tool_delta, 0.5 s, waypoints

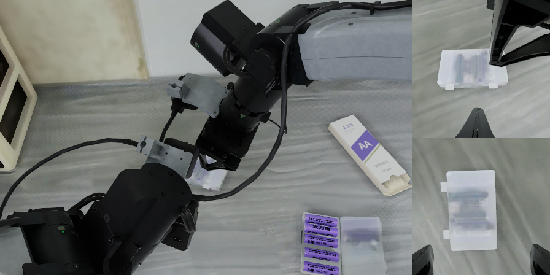R 6 467 353, -33 93 14, 38 -1 93, 77. L -49 473 273, 30 59 75, 93 0 -37, 0. Camera 551, -2 79 62, 100 2 0

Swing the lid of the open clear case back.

R506488541503499498499 L474493514502502499500
